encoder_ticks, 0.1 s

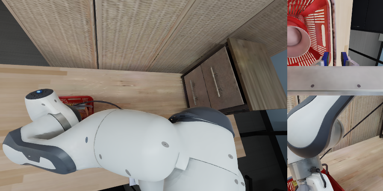R joints 18 9 45 -135 29 120 -3, 118 428 191, -59 -2 -81, -81 -2 59, 28. Camera 150 251 868, 28 -31 -91, -9 -95 30
2251,2154,2561,507,2383,3416,2017,28

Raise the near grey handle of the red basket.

2258,2140,2565,496,2376,3436,2029,28
